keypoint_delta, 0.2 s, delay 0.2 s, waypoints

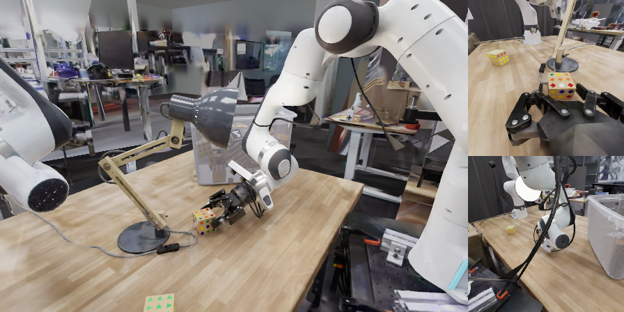R -81 466 691, -82 37 -43, -46 1 89, 83. Camera 505, 0 35 94, 100 -1 0

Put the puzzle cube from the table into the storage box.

R500502499498501506502499498
